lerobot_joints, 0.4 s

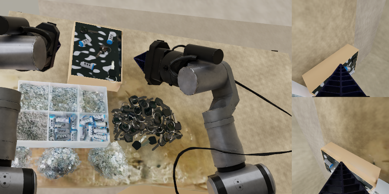R joints -56 -15 6 -65 -28 65 11, 622 -88 67, 59 24 -77, -79 0 -61, 0. L joints -56 18 7 -55 36 64 14, 637 143 65, 59 -34 -73, 75 -9 65, 0. Camera 125 212 870, 40 -34 -85, -7 -94 34
{"right_j1.pos": -55.6, "right_j2.pos": -14.8, "right_j3.pos": 6.4, "right_j4.pos": -64.8, "right_j5.pos": -28.4, "right_j6.pos": 64.9, "right_j7.pos": 11.5, "right_grip.pos": 0, "left_j1.pos": -55.7, "left_j2.pos": 17.9, "left_j3.pos": 6.9, "left_j4.pos": -55.0, "left_j5.pos": 36.2, "left_j6.pos": 63.7, "left_j7.pos": 14.0, "left_grip.pos": 0}

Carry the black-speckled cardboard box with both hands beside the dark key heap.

{"right_j1.pos": -58.6, "right_j2.pos": -12.1, "right_j3.pos": 7.2, "right_j4.pos": -51.9, "right_j5.pos": -28.4, "right_j6.pos": 56.0, "right_j7.pos": 8.3, "right_grip.pos": 0, "left_j1.pos": -59.7, "left_j2.pos": 15.5, "left_j3.pos": 6.6, "left_j4.pos": -41.2, "left_j5.pos": 36.9, "left_j6.pos": 54.7, "left_j7.pos": 19.0, "left_grip.pos": 0}
